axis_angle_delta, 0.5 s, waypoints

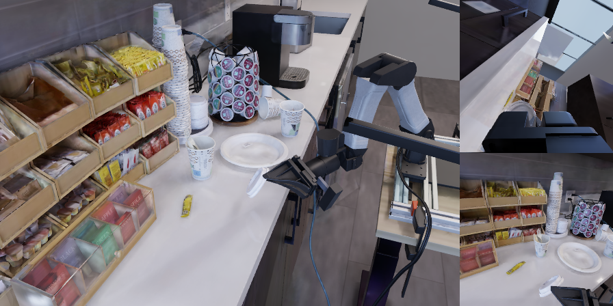R 363 387 110, 56 82 -10, -28 30 91, 2. Camera 119 1219 681, 33 -80 -50, -92 -38 0

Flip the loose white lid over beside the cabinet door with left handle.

position: -0.7 -0.2 -1.8; rotation: -0.63 -0.64 0.44 2.5; gripper: 0.0
